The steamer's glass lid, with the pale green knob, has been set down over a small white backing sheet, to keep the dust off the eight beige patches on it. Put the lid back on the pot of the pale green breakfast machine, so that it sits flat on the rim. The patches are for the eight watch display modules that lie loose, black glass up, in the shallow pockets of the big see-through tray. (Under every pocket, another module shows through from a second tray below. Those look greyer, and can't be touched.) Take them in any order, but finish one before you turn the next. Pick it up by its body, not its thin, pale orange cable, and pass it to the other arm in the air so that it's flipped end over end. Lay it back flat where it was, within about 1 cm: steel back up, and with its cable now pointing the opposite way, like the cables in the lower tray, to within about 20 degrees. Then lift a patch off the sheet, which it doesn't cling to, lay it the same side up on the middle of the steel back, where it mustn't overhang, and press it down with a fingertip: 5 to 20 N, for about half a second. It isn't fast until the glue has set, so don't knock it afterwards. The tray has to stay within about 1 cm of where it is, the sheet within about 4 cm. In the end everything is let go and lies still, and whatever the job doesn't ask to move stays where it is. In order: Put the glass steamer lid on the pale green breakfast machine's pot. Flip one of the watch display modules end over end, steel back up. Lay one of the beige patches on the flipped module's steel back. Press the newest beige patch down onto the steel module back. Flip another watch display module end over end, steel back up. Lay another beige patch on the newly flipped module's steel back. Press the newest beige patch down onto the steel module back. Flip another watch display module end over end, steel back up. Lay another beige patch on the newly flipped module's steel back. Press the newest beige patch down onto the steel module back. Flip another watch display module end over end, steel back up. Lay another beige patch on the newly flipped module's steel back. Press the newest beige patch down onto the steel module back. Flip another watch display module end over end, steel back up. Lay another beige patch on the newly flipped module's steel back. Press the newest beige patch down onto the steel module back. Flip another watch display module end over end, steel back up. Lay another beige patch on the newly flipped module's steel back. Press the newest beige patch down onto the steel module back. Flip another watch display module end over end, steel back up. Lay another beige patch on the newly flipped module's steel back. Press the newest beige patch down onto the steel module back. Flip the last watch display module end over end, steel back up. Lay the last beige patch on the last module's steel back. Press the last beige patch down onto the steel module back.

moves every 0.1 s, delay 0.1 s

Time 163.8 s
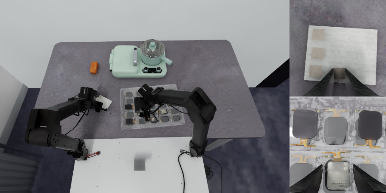C562 R492728344458591495488500599043 L430729357516591539592501461016

R500497500 L500497498499500500504
R499494499 L501494499
R504481501500506503500 L504482499500506500500
R509468504501512506500 L507469502501513500500
R517471508502512506500 L518473502503517499500
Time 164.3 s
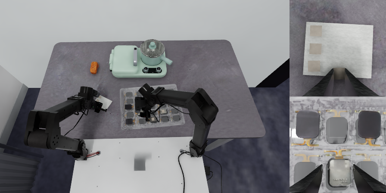C562 R494722345455589499495499600043 L431724356517592535590500456016

R523482508500510505500 L526487497502517499500
R526487508499508504500 L530495494501516499500
R525485508500507504500 L531494497502515499500
R524485507501507505500 L531493498502515499500
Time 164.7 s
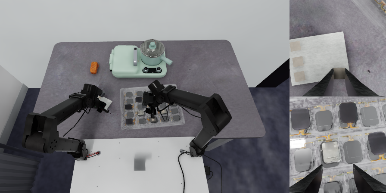C562 R503717348452587505508498600043 L441722353524592530579500438016

R524485507501506505500 L531494498502515499500
R524485508500506505500 L531494498503515498500
R524485508500506504500 L532494497503515498500
R525486506500506504500 L532493498503515498500
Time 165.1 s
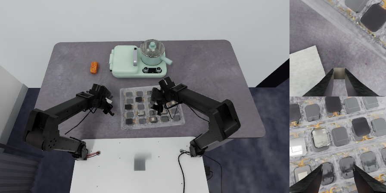C562 R513712352448585511518498598043 L452722350529592525566500425016

R525486506501506505500 L533493498502515498500
R524485507501506505500 L532494498502514498500
R524485507501505505500 L532494497502514498500
R524485507501505504500 L532494497502515498500
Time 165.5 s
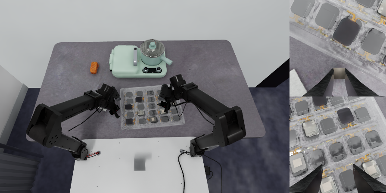C562 R522708355446583516526499596043 L462721349533592520553500415016

R524484507501506504500 L533494496502515498500
R524483507502506505500 L533495496502515498500
R524483508502506505500 L532494496501515498500
R513488505502503504500 L521495499501510497500
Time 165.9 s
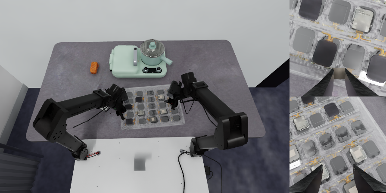C562 R532704358445581521536500593043 L473721346536592514537500407016

R503492502 L519495498501509497500
R498494500 L521495498501509498500
R499495500 L523494498501510498500
R499495501 L515495500501506498500
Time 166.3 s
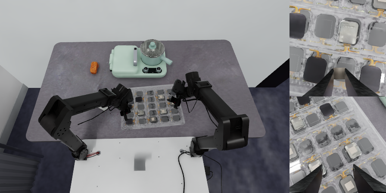C562 R535703358444580523538500593043 L480720345538592509524499403016

R499495501 L512496500501505498500
R499496501 L513496500501505497500
R499497501 L514495500502506497500
L513495501502505497500
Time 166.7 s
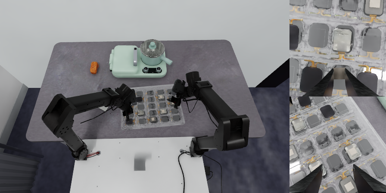C562 R534702358443579523537500593043 L483721344538592507519499402016

L513495501501505497500
L513495501501505498500
L512495501501505498500
L509495501501503498500
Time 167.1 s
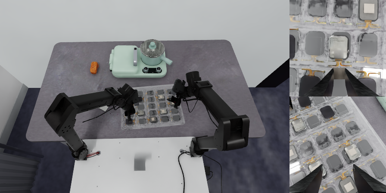C562 R534702359443579523537500593043 L486720343539592505514500401016

L506496502501502497500
L505496502501501497500
L505496503
L505496503
L505496503
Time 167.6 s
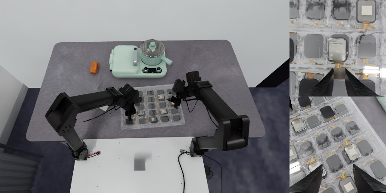C562 R534702359443579523537500593043 L487720343539592505513500401016

L504496502
L502497502
L501498502
L501498501
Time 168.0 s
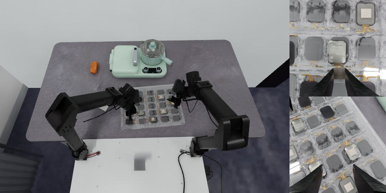C562 R534702359443579523537500593043 L488720344540591505513500401016

hold
hold
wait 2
L508504501500501500500
L514507502
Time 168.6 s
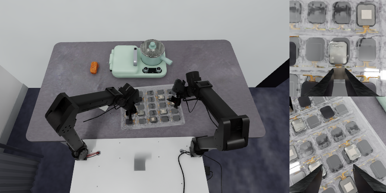C562 R534702359443579523537500593043 L489719344541591506513500401016

L512507501
L508508501499501501500
L508508501
L507509500
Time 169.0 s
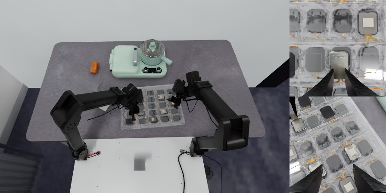C562 R534702359443579523537500593043 L493722345541591504511500401016

L506507500
L504508501
L502509500
L501510500
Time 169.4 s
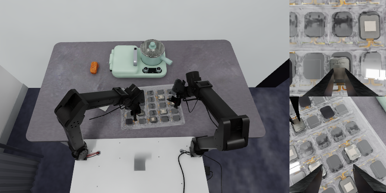C562 R534702359443579523537500593043 L495724345542591504510500401016

L500509499
L499508498
L498505498
L498504498
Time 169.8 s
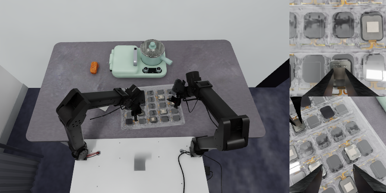C562 R534702359443579523537500593043 L495725346542591504510500401016

L498504498
L498504498
L498504499
L498503500
L499501500
